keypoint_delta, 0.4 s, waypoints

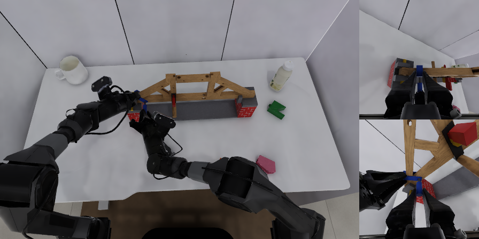R -134 715 376, -31 26 92, 69 72 3, 14. L -168 676 423, 42 62 67, 81 -59 4, 14. Camera 834, -2 90 44, 100 2 0

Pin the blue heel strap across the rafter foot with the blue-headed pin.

R499500505511508501492489500 L500500499510490502489505501
